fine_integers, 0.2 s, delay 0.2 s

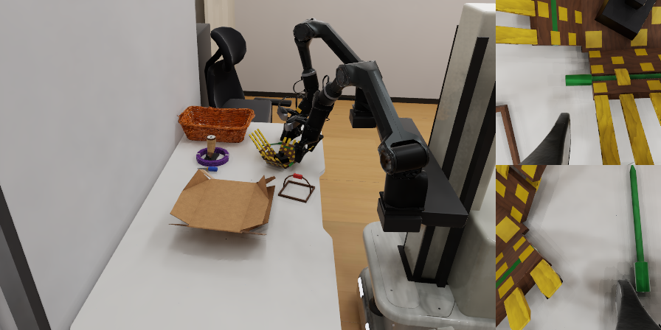R 288 -344 17, 48 15 -86, 29 -96 -1, 26. L 212 -147 63, 22 -10 -97, -45 -89 -1, 98. Camera 276 1183 758, 9 -87 -49, -99 -11 0
28785,-34363,1715,-29260,-4245,-7919,2586,21237,-14653,6329,29857,-7143,3733,9800

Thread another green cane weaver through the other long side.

29300,-34163,1746,-29220,-4345,-8041,2551,21712,-15218,5322,29758,-6895,3803,9976
